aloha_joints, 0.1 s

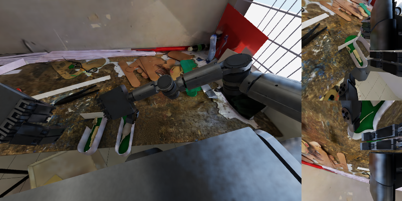R joints -15 96 153 66 -22 1 -127, 384 34 94, 66 -37 -66, -58 -80 -14, 32, tips -108 -51 142, -113 -83 143, -91 -101 143, -51 -80 42, -35 -101 41. L joints -146 -58 -92 73 38 134 64, 280 339 197, 28 -10 -95, -2 -99 10, 78, tips -109 43 150, -142 126 148, -119 145 148, -47 84 39, -29 104 41. Torso joints 96. Base. Head -14 52. Camera 34 -16 568, 59 -15 -79, -25 -97 0
[-2.542, -1.008, -1.608, 1.272, 0.660, 2.345, 1.119, 0.47, -0.109, 0.043, 0.150, -0.142, 0.126, 0.148, -0.119, 0.145, 0.148, -0.047, 0.084, 0.039, -0.029, 0.104, 0.041, -0.261, 1.684, 2.678, 1.159, -0.384, 0.018, -2.216, 0.20, -0.108, -0.051, 0.142, -0.113, -0.083, 0.143, -0.091, -0.101, 0.143, -0.051, -0.080, 0.042, -0.035, -0.101, 0.041, 0.096, 0.000, 0.000, 0.000, -0.252, 0.901]

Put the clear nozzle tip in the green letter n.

[-2.542, -1.008, -1.608, 1.272, 0.660, 2.345, 1.119, 0.46, -0.109, 0.043, 0.150, -0.142, 0.126, 0.148, -0.119, 0.145, 0.148, -0.047, 0.084, 0.039, -0.029, 0.104, 0.041, -0.220, 1.684, 2.672, 1.166, -0.366, 0.031, -2.196, 0.18, -0.108, -0.051, 0.142, -0.113, -0.083, 0.143, -0.091, -0.101, 0.143, -0.052, -0.080, 0.041, -0.035, -0.101, 0.041, 0.096, 0.000, 0.000, 0.000, -0.249, 0.898]
